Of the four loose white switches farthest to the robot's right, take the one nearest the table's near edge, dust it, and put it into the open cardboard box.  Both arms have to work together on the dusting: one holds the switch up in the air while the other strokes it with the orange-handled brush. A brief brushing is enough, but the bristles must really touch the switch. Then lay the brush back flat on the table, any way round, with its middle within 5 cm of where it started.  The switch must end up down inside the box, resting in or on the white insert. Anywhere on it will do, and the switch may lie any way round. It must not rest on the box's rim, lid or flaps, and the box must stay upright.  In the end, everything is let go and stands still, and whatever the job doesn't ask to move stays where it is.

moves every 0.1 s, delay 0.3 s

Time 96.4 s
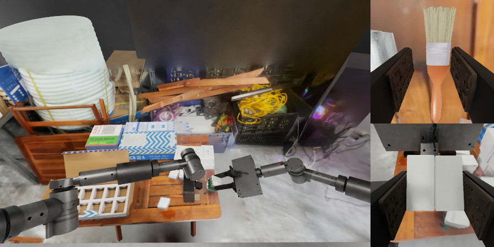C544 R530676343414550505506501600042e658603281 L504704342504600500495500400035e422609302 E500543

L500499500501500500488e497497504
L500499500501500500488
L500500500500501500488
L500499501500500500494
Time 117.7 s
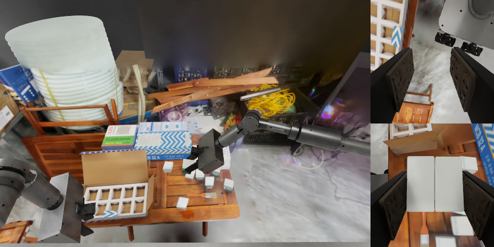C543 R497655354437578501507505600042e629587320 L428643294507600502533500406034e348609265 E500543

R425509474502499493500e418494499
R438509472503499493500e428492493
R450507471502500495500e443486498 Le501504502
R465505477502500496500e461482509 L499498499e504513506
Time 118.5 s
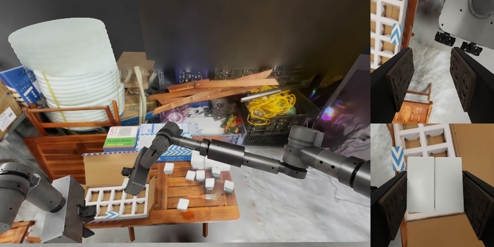C543 R443666337450586503508501600042e571596315 L430646293507600502535500406034e348608261 E500543

Re504470537 Le504515508
Re504470537 Le505515508
R500506500
R501512500
R501514500e496513484
R501514500e494515481
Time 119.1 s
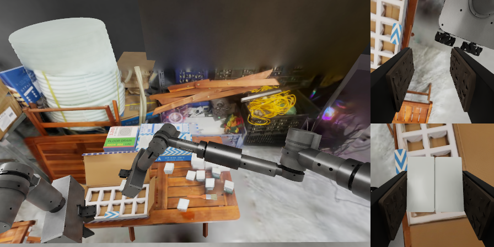C543 R442667337450587504509501600042e569597312 L430646293507600502535500406034e348608261 E500543

R500509498
R500508499
R500512500
R500514500e493510483
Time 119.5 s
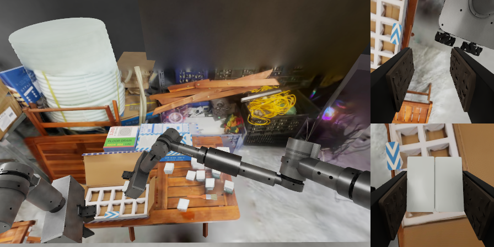C543 R444673338450587504510501600042e568601308 L430646293507600502535500406034e348608261 E500543

R501514500e493511481
R501515499
R500513500
R500512500500499499500
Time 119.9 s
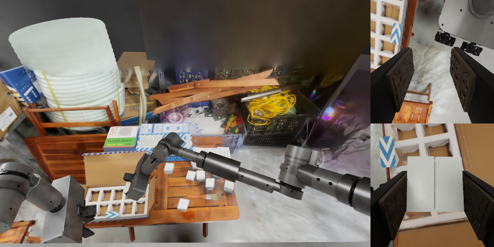C543 R443677339450587504509500600042e567603305 L430646293507600502535500406034e348608261 E500543

R501514500
R501514500e495506488
R500514500e494506487
R500514499
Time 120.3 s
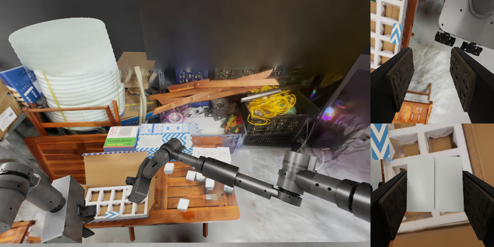C543 R444684339451587504509501600042e565605301 L430646293507600502535500406034e348608261 E500543

R501513500
R500508500
R500507499
R500509500
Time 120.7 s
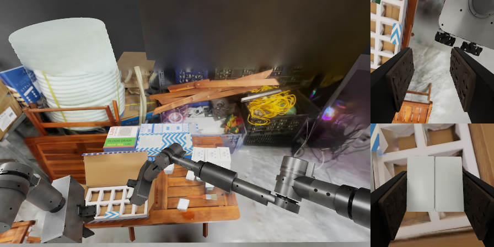C543 R444689339451587504508500600042e563606298 L430646293507600502535500406034e348608261 E500543

R500505500500500500520
R500501500500500500521
R499500499500500500507e499502495
hold
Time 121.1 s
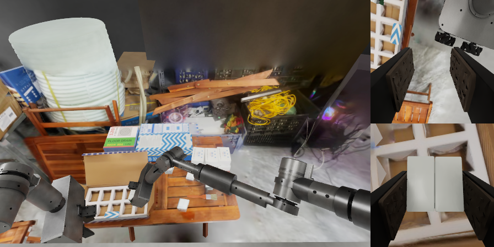C543 R444693339451587504509501600048e562606297 L430646293507600502535500406034e348608261 E500543

hold
hold
R500494500
R500488500
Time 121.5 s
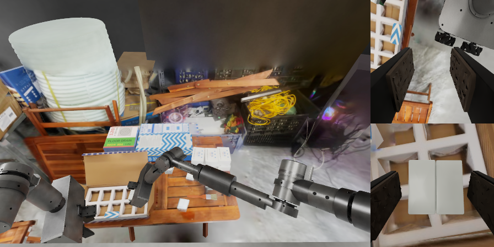C543 R444692339451587504509501600061e561606296 L430646293507600502535500406034e348608261 E500543

R500486501
R500489501
R501489500
R501487500
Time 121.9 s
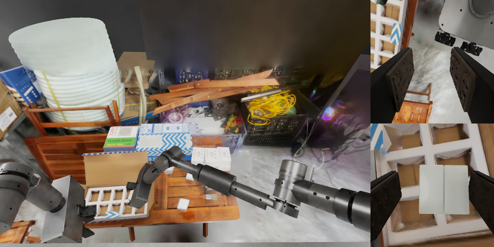C543 R443690337451587503508501600061e561606296 L430646293507600502535500406034e348608261 E500543

R501486501
R501486500e502503496
R501488500e501504495
R502488500
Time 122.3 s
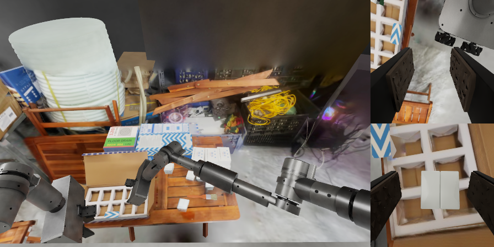C543 R444684337451587503507501600061e563606297 L430646293507600502535500406034e348608261 E500543

R503487500
R503487500
R504487500
R503487500
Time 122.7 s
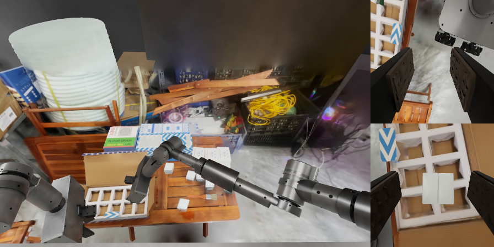C543 R444679337451587503507501600061e564607297 L430646293507600502535500406034e348608261 E500543

R503488501
R502493500e500503495
Re499503494
hold
